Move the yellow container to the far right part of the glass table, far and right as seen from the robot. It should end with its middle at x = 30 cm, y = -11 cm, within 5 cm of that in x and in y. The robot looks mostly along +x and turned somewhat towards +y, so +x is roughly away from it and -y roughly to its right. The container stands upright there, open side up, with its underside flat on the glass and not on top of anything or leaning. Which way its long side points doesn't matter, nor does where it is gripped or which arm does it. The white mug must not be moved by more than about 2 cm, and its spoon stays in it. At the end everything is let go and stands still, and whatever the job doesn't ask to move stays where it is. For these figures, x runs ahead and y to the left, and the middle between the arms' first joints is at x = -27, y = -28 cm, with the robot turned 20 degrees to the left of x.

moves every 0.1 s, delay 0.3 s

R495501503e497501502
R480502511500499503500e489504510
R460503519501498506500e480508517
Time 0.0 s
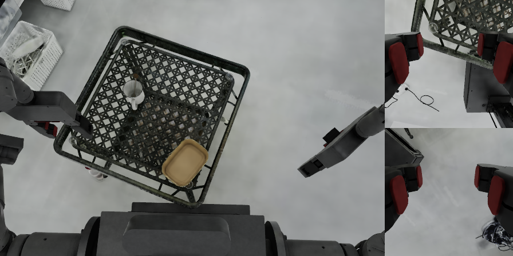C570 R600764315498600499578502563106e648696292 L391765343503600499600497491106e350702315

R443505525501498507500e469509524
R428506527500497508500e459510528
R418507527500497508500e451510529
R410508524500496508500e443510528
R408509520500496507500e439508524
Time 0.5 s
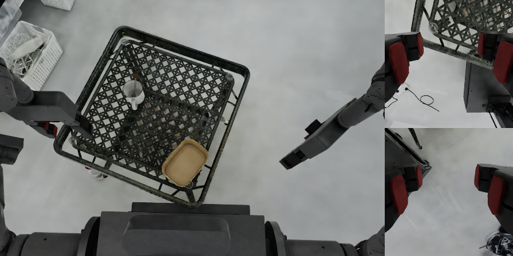C570 R578767325488599499576510565106e636699300 L391765343503600499600497491106e350702315

R409510514500495505500e436506519
R413510508501495503500e436503514
R421510503502495502500e440501508
R430509498502495501500e446501503
R444507496503496501500e456499500
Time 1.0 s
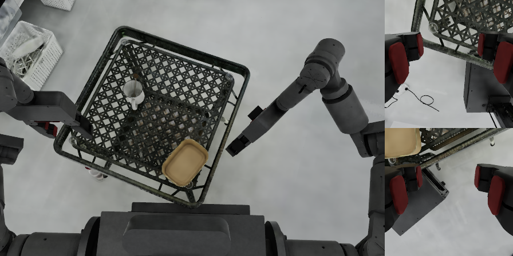C570 R532772337477597497569518570106e608703312 L391765343503600499600497491106e350702315

R458505495503497500500e467499498
R474502497e479499498
R490500499e492500499
R497499500
hold
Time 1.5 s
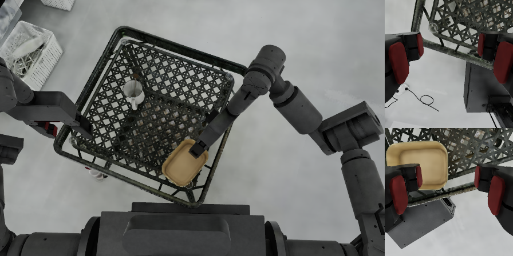C570 R506777336477597499564516575106e587703315 L391765343503600499600497491106e350702315

R498498500
R498499499
R498499499
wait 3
R500506500500499500484
R500512499500499500484
R499513498500499500508
R500513498
R499513499500500501470
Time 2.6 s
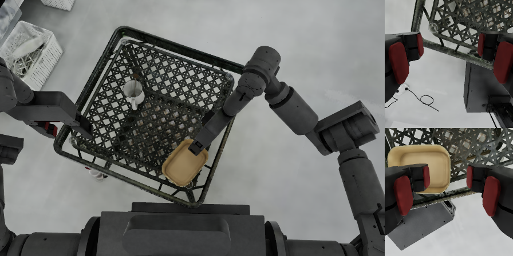C570 R505778337477597500564515575094e586704314 L391765343503600499600497491106e350702315

R498514499500500501477
R498514499500500500520
R497514499
R498509500500500500511
R498508500500500500490
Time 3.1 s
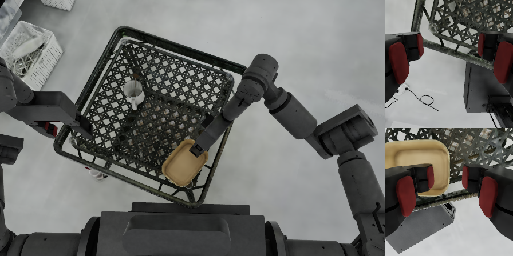C570 R505786336477597500564516575047e587709313 L391765343503600499600497491106e350702315

R497510500500499500482
R497511500500499500513
R498510500
R499506500
R498506500500500500508
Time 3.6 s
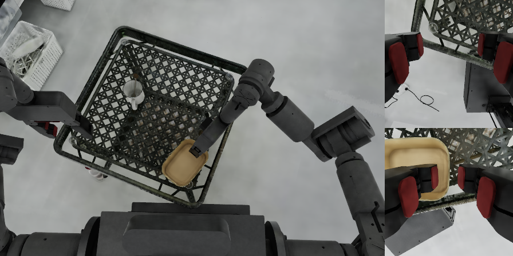C570 R504791336477597500563516576048e587711312 L391765343503600499600497491106e350702315

R498507500
R498506499
R499503500500500500469
R500501500500500500466
hold
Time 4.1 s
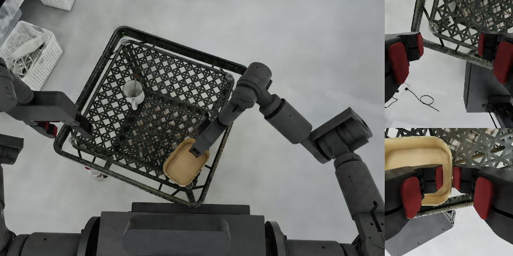C570 R503795336477597499563516576043e586713311 L391765343503600499600497491106e350702315

hold
hold
hold
hold
R500494500
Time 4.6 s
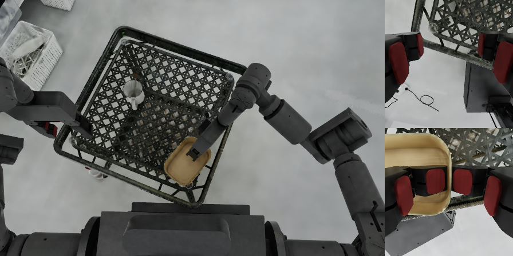C570 R503795336477597499564516576001e586713311 L391765343503600499600497491106e350702315

R500488500
R501487500
R500485500
R499490500
R500497500
hold
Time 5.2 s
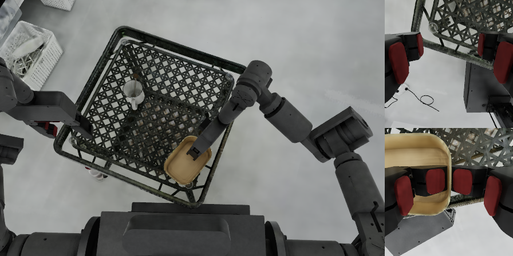C570 R503790336477597499564515576001e586711312 L391765343503600499600497491106e350702315

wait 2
R500500507500504500500e499498500
R501500526500515500500e497495501
R504499550500527500500e495490503
R510499570500537500500e493486504
R518500577500543500500e492484504
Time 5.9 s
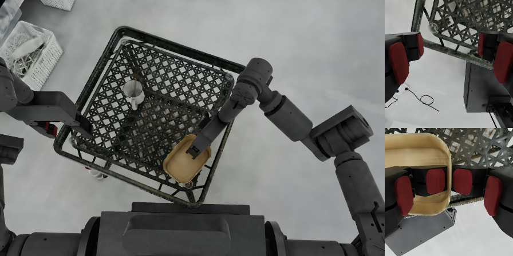C570 R503789340477597501570516569001e585709313 L391765343503600499600497491106e350702315

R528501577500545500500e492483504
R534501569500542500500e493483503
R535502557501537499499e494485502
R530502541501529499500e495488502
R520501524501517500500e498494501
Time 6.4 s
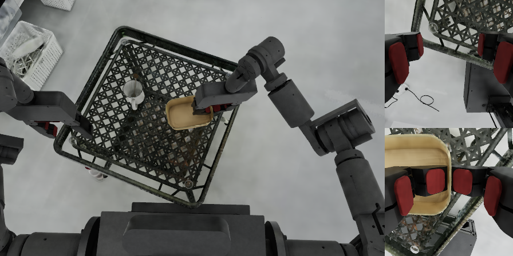C570 R517790378484597516599516501001e582703314 L391765343503600499600497491106e350702315

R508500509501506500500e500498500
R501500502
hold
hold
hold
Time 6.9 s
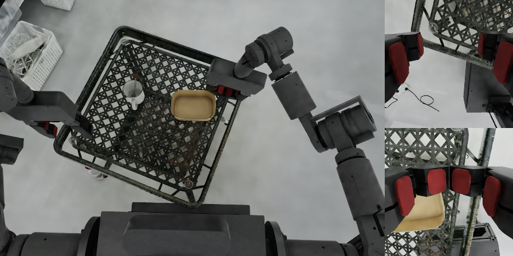C570 R526790389491597521595515473001e581698315 L391765343503600499600497491106e350702315

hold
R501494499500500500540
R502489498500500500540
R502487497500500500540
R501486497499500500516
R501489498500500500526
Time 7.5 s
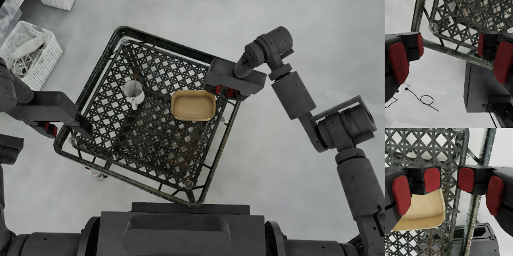C570 R526788389491597521595515473047e581698315 L391765343503600499600497491106e350702315

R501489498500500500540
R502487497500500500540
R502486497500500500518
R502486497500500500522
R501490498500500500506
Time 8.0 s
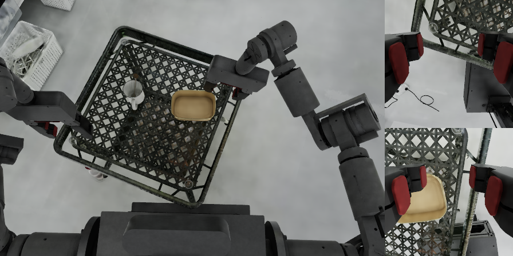C570 R527782387491597521595515473091e582695316 L391765343503600499600497491106e350702315

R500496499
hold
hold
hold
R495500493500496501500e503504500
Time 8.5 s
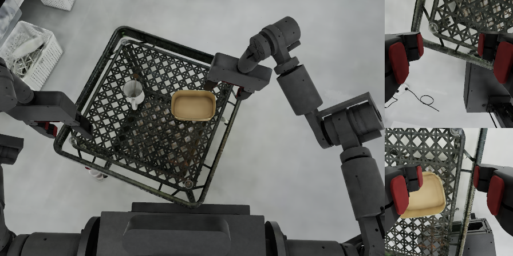C570 R527778387491597521595515473106e583694316 L391765343503600499600497491106e350702315

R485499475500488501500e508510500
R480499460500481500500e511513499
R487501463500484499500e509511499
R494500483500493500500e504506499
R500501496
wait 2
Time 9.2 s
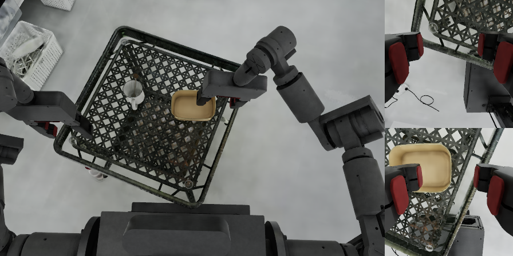C570 R520777373486597518599515495106e586697316 L391765343503600499600497491106e350702315

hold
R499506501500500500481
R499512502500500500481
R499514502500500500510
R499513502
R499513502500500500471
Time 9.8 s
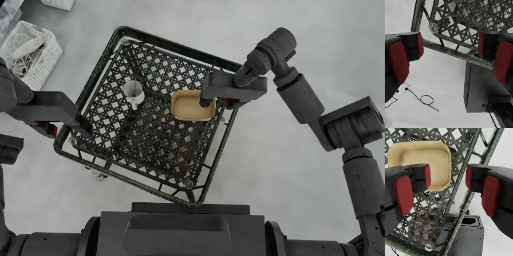C570 R519779373485597518599516494091e587699315 L391765343503600499600497491106e350702315

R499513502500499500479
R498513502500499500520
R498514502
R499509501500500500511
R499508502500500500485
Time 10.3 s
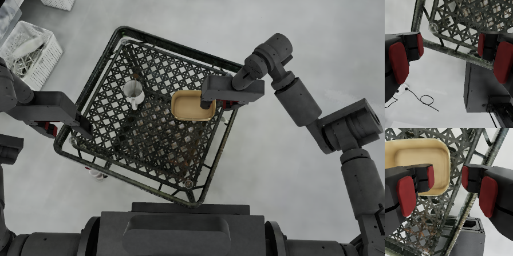C570 R519786375485597518599516495044e587702315 L391765343503600499600497491106e350702315

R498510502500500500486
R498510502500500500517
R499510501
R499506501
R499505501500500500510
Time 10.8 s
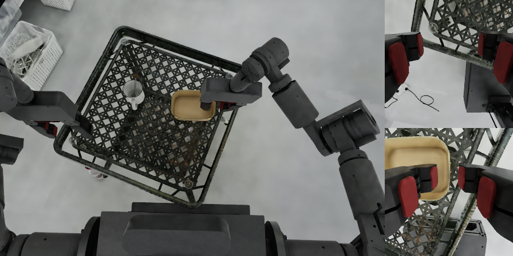C570 R518791376485597518599516495044e586705314 L391765343503600499600497491106e350702315

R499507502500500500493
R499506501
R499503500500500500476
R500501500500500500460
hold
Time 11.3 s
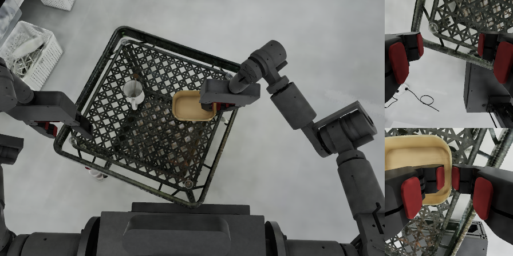C570 R518795376485597518599516495046e585706314 L391765343503600499600497491106e350702315

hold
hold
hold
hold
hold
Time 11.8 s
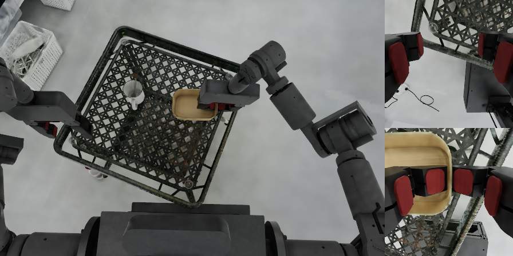C570 R518795376485597518599516495001e585706314 L391765343503600499600497491106e350702315

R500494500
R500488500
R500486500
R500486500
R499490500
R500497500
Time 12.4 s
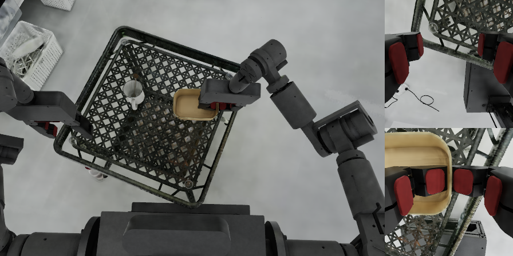C570 R518792376486597518599515495001e585705314 L391765343503600499600497491106e350702315

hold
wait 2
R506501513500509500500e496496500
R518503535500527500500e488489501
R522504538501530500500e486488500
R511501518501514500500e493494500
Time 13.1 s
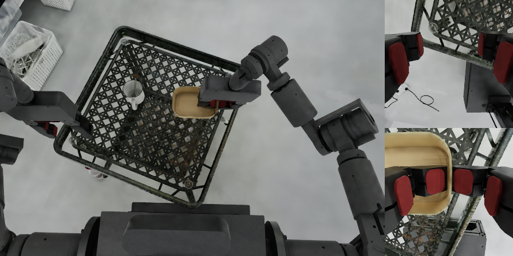C570 R519790377486597518598515490001e584702315 L391765343503600499600497491106e350702315

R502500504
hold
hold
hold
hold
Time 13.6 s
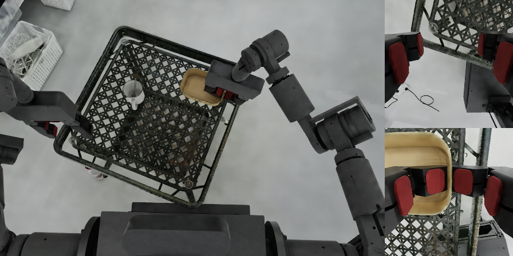C570 R525791387492597522592515464001e581700315 L391765343503600499600497491106e350702315

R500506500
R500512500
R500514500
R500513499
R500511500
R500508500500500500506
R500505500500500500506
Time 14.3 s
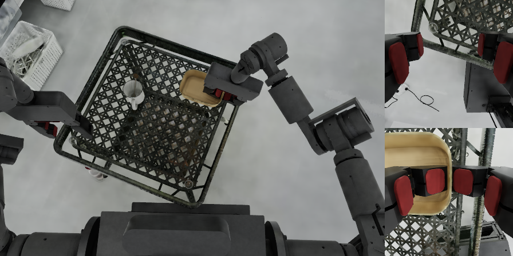C570 R525795387492597522592516464001e581702314 L391765343503600499600497491106e350702315

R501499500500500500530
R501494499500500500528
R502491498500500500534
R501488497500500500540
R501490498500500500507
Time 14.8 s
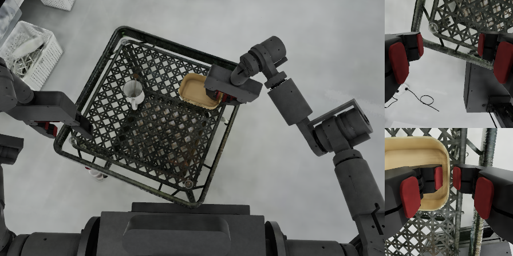C570 R525797387492597522592516464028e582703314 L391765343503600499600497491106e350702315

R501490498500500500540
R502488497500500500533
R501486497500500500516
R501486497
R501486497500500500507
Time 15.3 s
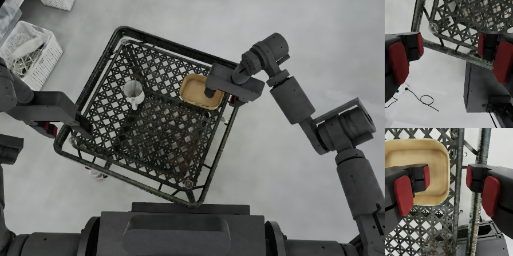C570 R526791386492597522592516465095e583701315 L391765343503600499600497491106e350702315

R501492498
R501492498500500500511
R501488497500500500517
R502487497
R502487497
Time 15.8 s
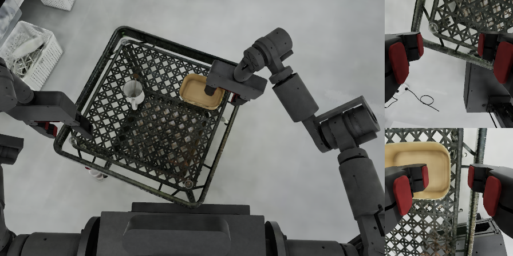C570 R526785384492597522592515465105e584699315 L391765343503600499600497491106e350702315

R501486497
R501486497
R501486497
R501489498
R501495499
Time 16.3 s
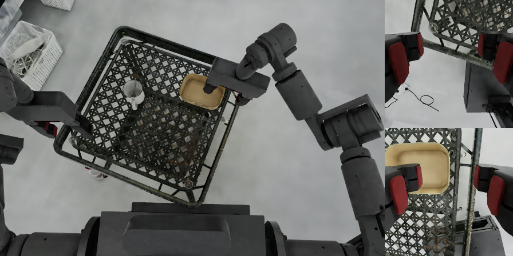C570 R527778383492597522592516465106e584696316 L391765343503600499600497491106e350702315

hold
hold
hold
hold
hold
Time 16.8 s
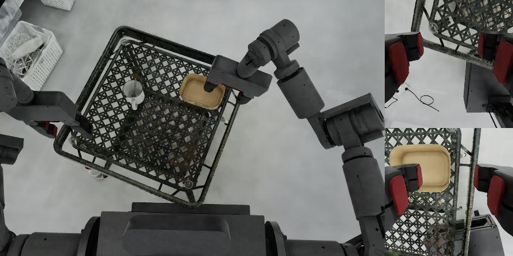C570 R527775383492597522592516465106e584694316 L391765343503600499600497491106e350702315

hold
hold
hold
hold
hold
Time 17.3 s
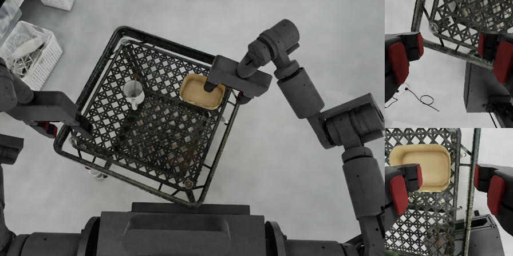C570 R527775383492597522592516465106e584694316 L391765343503600499600497491106e350702315

hold
hold
hold
hold
hold
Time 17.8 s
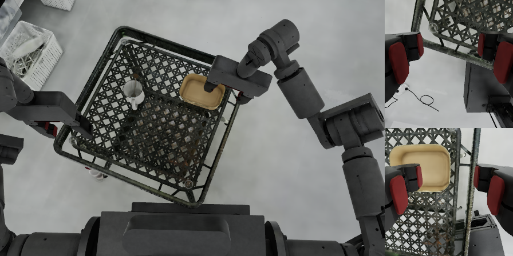C570 R527775383492597522592516465106e584694316 L391765343503600499600497491106e350702315

done
